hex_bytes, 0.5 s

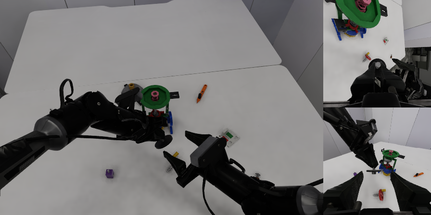R 42 503 263, -68 26 68, 71 -1 71, 69. L -7 510 296, 61 77 20, 79 -60 -10, 7. Camera 688, 0 80 60, 100 0 0

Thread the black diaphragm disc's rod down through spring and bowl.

7637BF85D7F68047D4509800800800800800800FFF
